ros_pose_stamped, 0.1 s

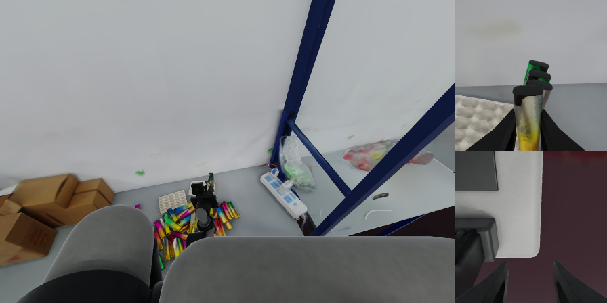R 67 -198 -167, -1 0 -100, 1 -100 0, 38. L 483 148 63, 98 -9 -18, -5 -97 22, 19. Base. Camera 64 62 717, 70 1 -72, 0 -100 0
right_pose: {position: {x: 0.0666, y: -0.1984, z: -0.1675}, orientation: {x: 1.000, y: 0.003, z: -0.004, w: 0.002}}
right_gripper: {position: 0.0383}
left_pose: {position: {x: 0.4831, y: 0.1483, z: 0.0632}, orientation: {x: 0.765, y: 0.052, z: 0.633, w: 0.103}}
left_gripper: {position: 0.0192}
base: {forward: 0.0000, left: 0.0000, turn_left: 0.000}

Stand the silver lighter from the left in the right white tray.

right_pose: {position: {x: 0.0666, y: -0.1984, z: -0.1675}, orientation: {x: 1.000, y: 0.003, z: -0.005, w: 0.002}}
right_gripper: {position: 0.0379}
left_pose: {position: {x: 0.4860, y: 0.1481, z: 0.0614}, orientation: {x: 0.766, y: 0.052, z: 0.633, w: 0.102}}
left_gripper: {position: 0.0144}
base: {forward: -0.0002, left: -0.0002, turn_left: 0.000}
